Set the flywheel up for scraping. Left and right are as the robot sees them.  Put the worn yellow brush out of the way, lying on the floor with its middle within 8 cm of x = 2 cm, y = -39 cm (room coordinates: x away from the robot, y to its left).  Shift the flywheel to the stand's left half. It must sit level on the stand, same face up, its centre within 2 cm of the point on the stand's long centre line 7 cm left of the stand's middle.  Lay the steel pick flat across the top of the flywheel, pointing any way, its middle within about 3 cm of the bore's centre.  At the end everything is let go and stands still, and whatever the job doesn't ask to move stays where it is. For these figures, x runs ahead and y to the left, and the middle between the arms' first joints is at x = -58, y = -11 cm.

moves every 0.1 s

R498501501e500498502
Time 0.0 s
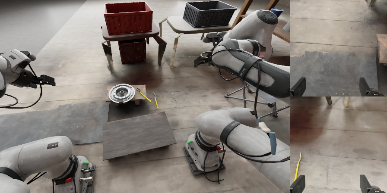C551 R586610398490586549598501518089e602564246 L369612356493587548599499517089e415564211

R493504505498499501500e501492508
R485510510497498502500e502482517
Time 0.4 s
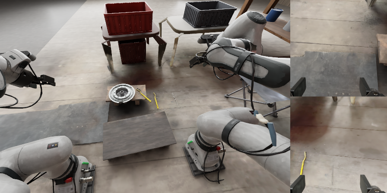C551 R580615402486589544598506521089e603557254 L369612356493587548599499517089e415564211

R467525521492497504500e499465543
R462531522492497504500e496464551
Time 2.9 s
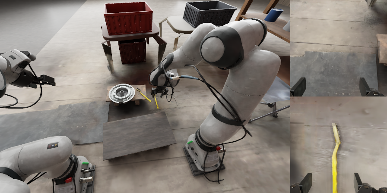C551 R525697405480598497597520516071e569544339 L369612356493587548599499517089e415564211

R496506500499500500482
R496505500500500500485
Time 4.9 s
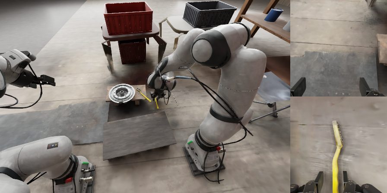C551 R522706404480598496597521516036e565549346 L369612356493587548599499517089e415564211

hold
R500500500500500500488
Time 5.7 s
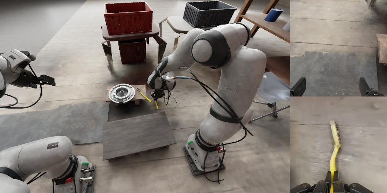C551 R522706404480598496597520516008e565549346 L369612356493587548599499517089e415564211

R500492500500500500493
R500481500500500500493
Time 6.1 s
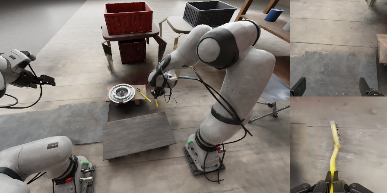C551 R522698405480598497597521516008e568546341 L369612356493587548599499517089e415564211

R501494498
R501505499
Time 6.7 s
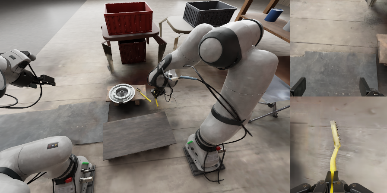C551 R522698404480598497597520516008e568545340 L369612356493587548599499517089e415564211

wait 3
R503500511
R506500522
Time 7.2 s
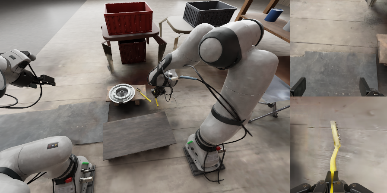C551 R523697407480598497597521516008e568545341 L369612356493587548599499517089e415564211

R508501530
R507502530
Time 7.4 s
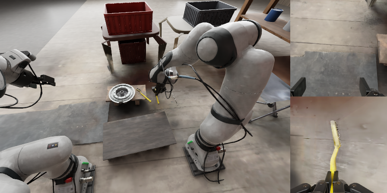C551 R525697413480598497597521516008e568547343 L369612356493587548599499517089e415564211

R506501528
R506500528
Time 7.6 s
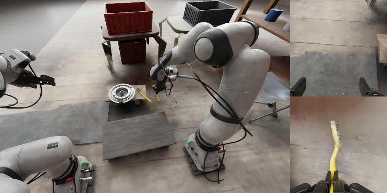C551 R526697417480598497597521516008e568548345 L369612356493587548599499517089e415564211

R508501529
R508502529
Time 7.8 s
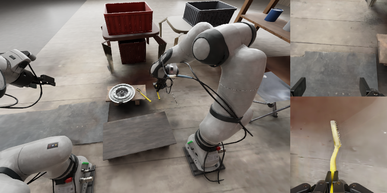C551 R528697424480598497597521516008e568550348 L369612356493587548599499517089e415564211

R507502529
R507501529
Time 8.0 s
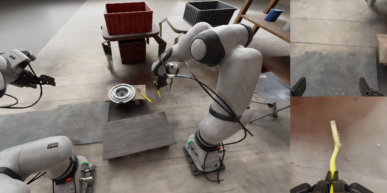C551 R529697430480598497597521516008e568552351 L369612356493587548599499517089e415564211

R508501529
R508501529
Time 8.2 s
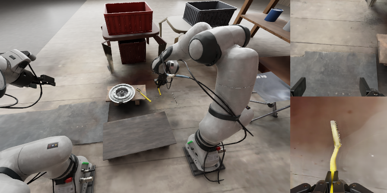C551 R531697436480598497597521516008e568554354 L369612356493587548599499517089e415564211

R508503528
R507505528
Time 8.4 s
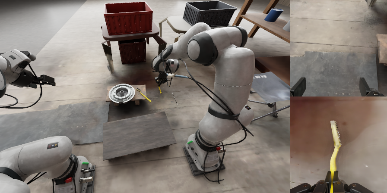C551 R532697442480598497597521516008e568556357 L369612356493587548599499517089e415564211

R506512525
R506518523
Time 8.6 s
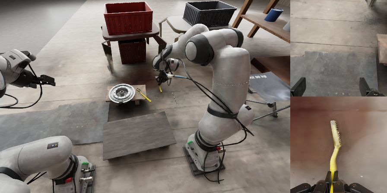C551 R534700447480598497597520516008e567559360 L369612356493587548599499517089e415564211

R503520514
R501518507
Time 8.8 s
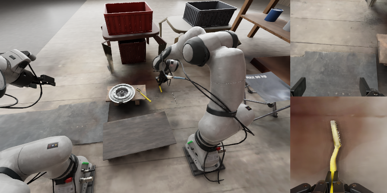C551 R535704449480598496597520516008e567562363 L369612356493587548599499517089e415564211

R498510502
R499504501
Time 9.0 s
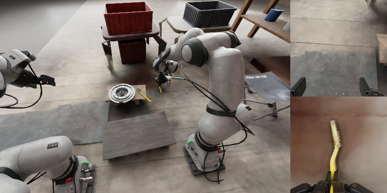C551 R534705449480598496597520516008e566563364 L369612356493587548599499517089e415564211

R500501502500500501515
R500501501500500501515
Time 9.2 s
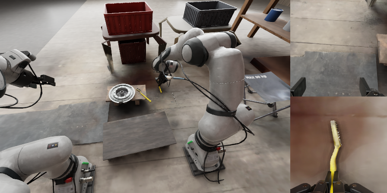C551 R534705449480598496597520516008e567563364 L369612356493587548599499517089e415564211

R500500501500500500522
R499499500500500500513
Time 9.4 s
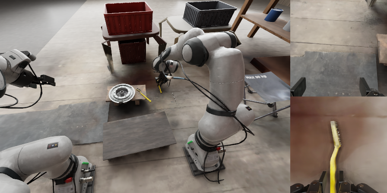C551 R534705449480598496596521516028e567563364 L369612356493587548599499517089e415564211

R500489500500500500505
R501480500
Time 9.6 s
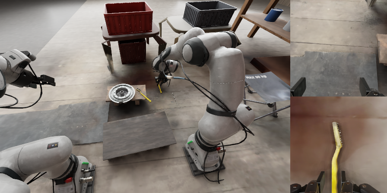C551 R534703449479598497596521516030e567562363 L369612356493587548599499517089e415564211

R502470499
R502469499
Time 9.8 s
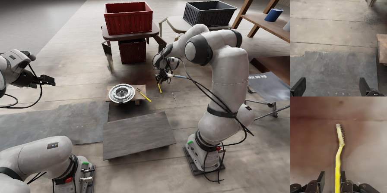C551 R534696450479598497596521516030e568559361 L369612356493587548599499517089e415564211

R501483498
R501496499
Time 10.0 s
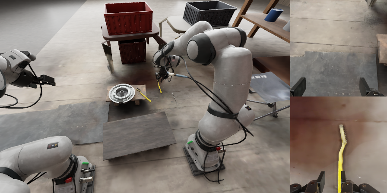C551 R534693449479598496596521516030e569557359 L369612356493587548599499517089e415564211

R502505499
R501503501
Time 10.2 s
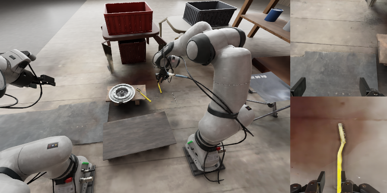C551 R534693449479598496596521516030e569557359 L369612356493587548599499517089e415564211

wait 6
L501500502e499497502
L503500507498500500500e496490508
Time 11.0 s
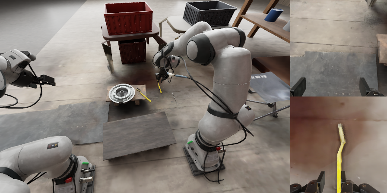C551 R534694449479598496596521516030e569557359 L369612356493587548599499517089e415564212

L507501514496500500500e492480517
L512502524493500500500e487469528
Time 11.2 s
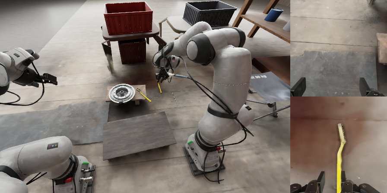C551 R534694449479598496596521516030e569557359 L371612359493589545599500517089e413559215

L517504531492500501500e484464536
L523507537491500501500e483462545
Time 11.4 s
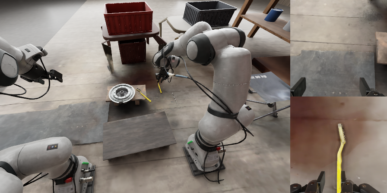C551 R534694449480598496596521516030e569557359 L375613366492592539599501517089e410552223

L531511542490501501500e483463553
L540517545490502501500e484465561
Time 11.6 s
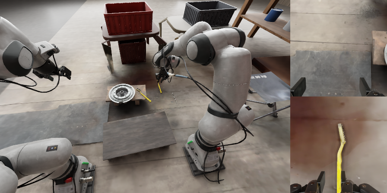C551 R534694449480598496596521516030e569557359 L382617374492594532599503515089e407545235

L549524547490502501500e486470567
L557530546490503501500e489477571
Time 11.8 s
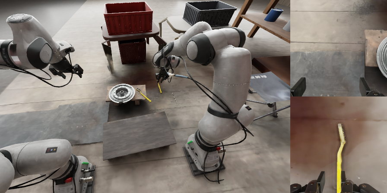C551 R534694449480598496596521516030e569557359 L393623384493597525599504513089e404539249

L564536543490504500500e493483575
L569540538490504499500e497491575
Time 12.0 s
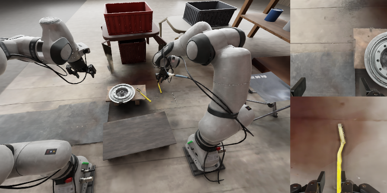C551 R534694449480598496596521516030e569557359 L407631392494598518599505509089e402536264

L572544530491504498500e501498571
L571544522491504498500e504504565
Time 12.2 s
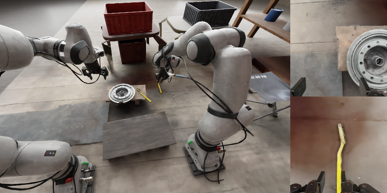C551 R534694449480598496596521516030e569557359 L423641397496599511600503505089e403536278

L567542514492503498500e506509558
L560537509493502498500e507511550
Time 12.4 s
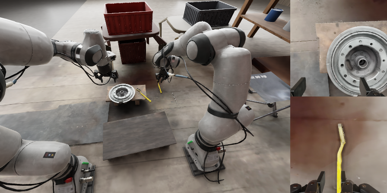C551 R534694449480598496596521516030e569557359 L437650400498600505600502503089e404538290

L549531504494502498500e507511539
L535522502496501498500e505509528
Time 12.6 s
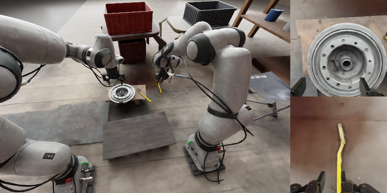C551 R534694449480598496596521516030e569557359 L445655400499600502600501501089e405540297

L520512501e503506515
L507503501e501502505
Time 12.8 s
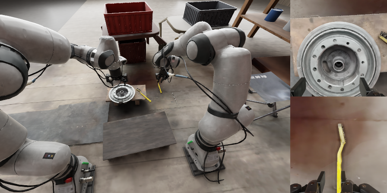C551 R534694449480598496596521516030e569557359 L450658400500600500600500501089e406541300

hold
hold
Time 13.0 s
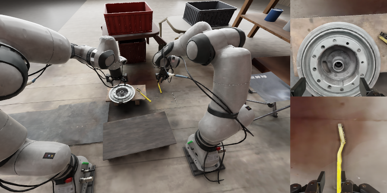C551 R534694449480598496596521516030e569557359 L450658400500600500600500502089e406541300

hold
hold
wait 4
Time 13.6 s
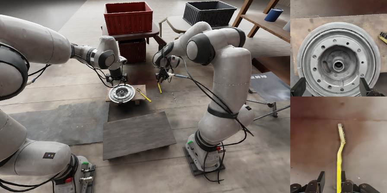C551 R534694449480598496596521516030e569557359 L450658400500600500600500501089e406541300

L501509500499500500463
L503518501499500500463
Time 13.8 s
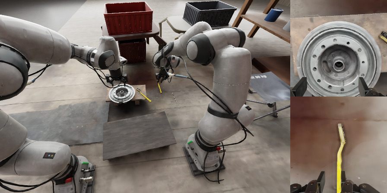C551 R534694449480598496596521516030e569557359 L450658400500600500600500502086e406541300

L505526502500500500466
L505527503501500500477
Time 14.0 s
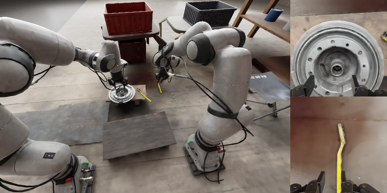C551 R534694449480598496596521516030e569557359 L451665400500600500600500502060e406543305

L503525501500500500487
L502525502
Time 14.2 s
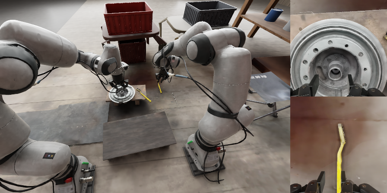C551 R534694449480598496596521516030e569557359 L452669400500600500600500501052e406544306

L501522502
L501518502
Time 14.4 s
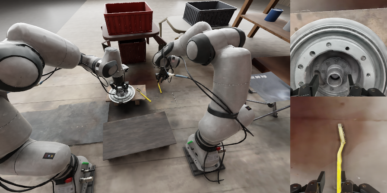C551 R534694449480598496596521516030e569557359 L452674401500600499600500502052e406545310

L501514501
L500514501
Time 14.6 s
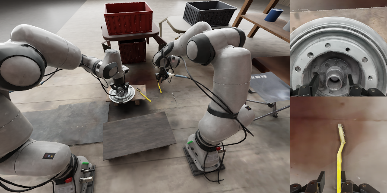C551 R534694449480598496596521516030e569557359 L452677400500600499600500502052e407546311

L500509501
L500504501501500500488
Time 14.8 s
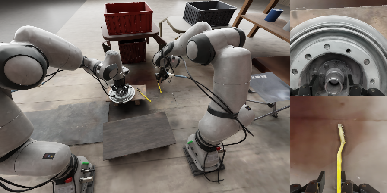C551 R534694449480598496596521516030e569557359 L452679401500600499600500502051e407547312

L500499501501500500488
L500500500500500500460
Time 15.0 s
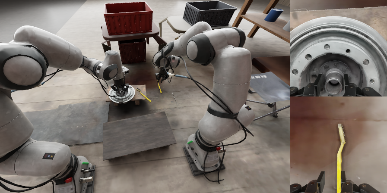C551 R534694449480598496596521516030e569557359 L452679401500600500600500501040e407547312

L500500500500500500460
L500500500500500500461
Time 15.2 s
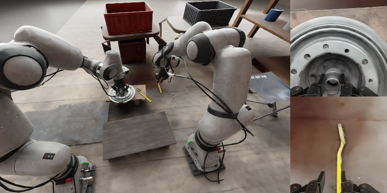C551 R534694449480598496596521516030e569557359 L452679401501600500600499501029e407547312

L498501500500500501471
L498501500500500501472
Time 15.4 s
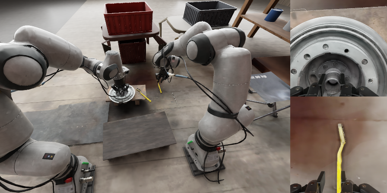C551 R534694449480598496596521516030e569557359 L452679401501600500600499502028e407547312

L498501500500500501472
L498497500
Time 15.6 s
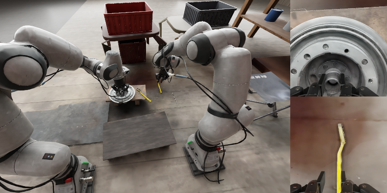C551 R534694449480598496596521516030e569557359 L452679401500600500600500502028e407547312

L498494500
L498486500
L498479500
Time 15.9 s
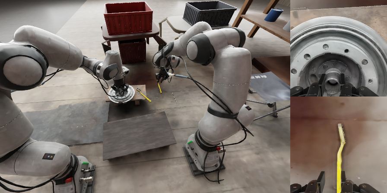C551 R534694449480598496596521516030e569557359 L451678400499600499600501502028e407546311

L501480502
L506483504
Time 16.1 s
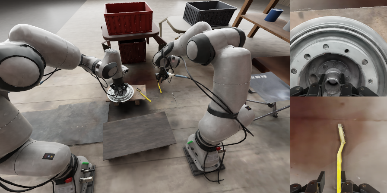C551 R534694449480598496596521516030e569557359 L450676400499600499600501502028e407546310

L506490503
L505491503
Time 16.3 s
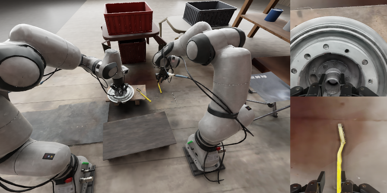C551 R534694449480598496596521516030e569557359 L451676399499600499600501501028e407546310

L505489505
L505488505
